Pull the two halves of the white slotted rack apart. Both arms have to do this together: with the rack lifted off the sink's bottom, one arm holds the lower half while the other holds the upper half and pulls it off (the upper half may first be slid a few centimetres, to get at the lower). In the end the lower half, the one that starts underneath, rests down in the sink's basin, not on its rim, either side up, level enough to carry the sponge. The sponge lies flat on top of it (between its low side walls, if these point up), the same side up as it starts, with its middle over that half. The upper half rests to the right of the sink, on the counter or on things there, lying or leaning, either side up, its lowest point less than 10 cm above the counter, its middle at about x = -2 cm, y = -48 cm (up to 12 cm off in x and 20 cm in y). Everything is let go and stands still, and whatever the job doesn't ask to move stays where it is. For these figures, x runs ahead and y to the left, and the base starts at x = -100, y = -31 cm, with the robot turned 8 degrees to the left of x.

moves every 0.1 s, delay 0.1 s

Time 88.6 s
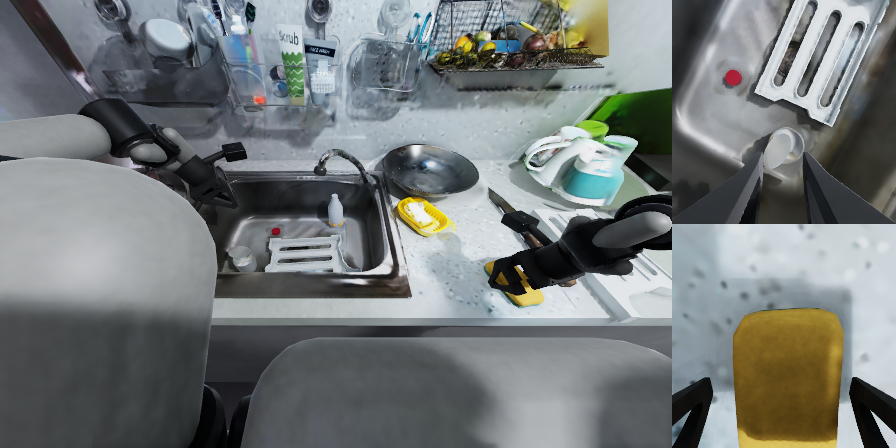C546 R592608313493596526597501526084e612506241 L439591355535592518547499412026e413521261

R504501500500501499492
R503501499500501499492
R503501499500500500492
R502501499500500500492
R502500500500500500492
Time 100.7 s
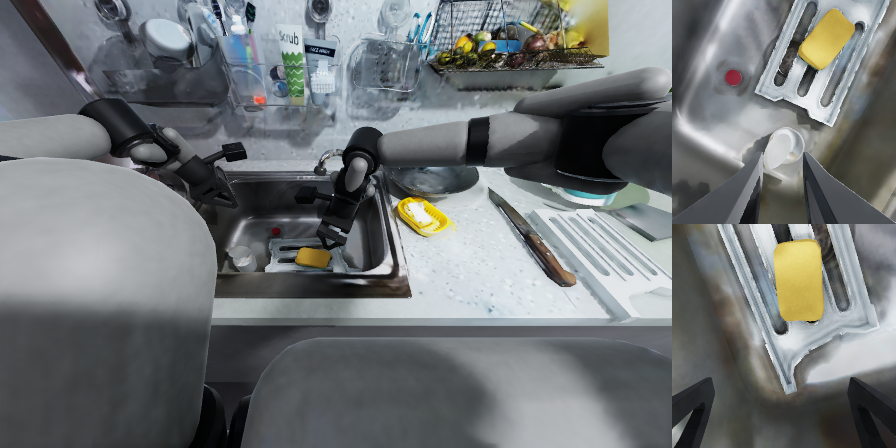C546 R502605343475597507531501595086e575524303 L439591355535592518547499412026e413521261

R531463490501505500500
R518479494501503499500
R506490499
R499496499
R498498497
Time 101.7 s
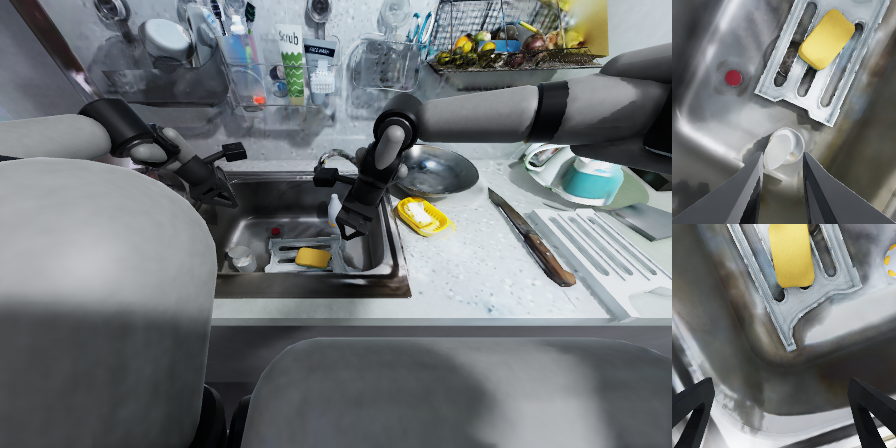C546 R509595341476597510536499593086e584517298 L439591355535592518547499412026e413521261

hold
hold
hold
hold
hold
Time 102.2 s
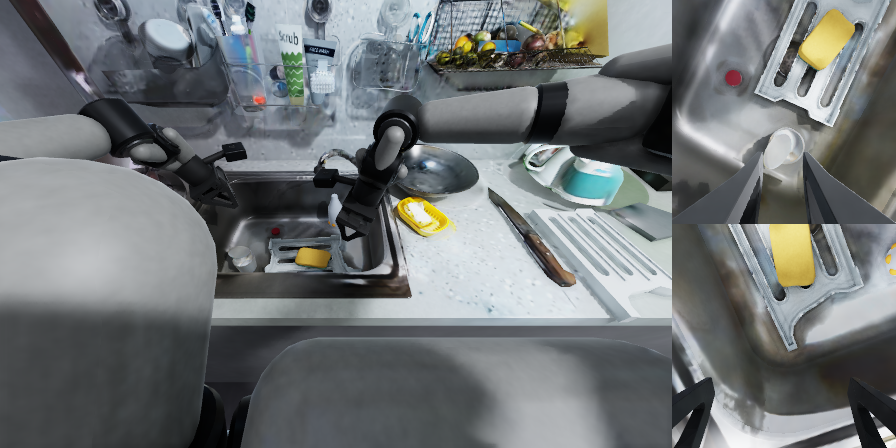C546 R509596340476597510536499593086e584517298 L439591355535592518547499412026e413521261

hold
hold
hold
hold
hold
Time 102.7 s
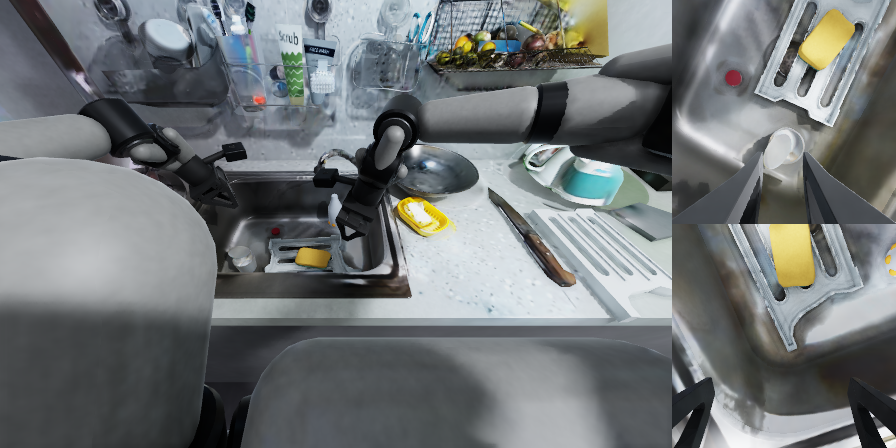C546 R509596340476597510536499593086e584517298 L439591355535592518547499412026e413521261

done
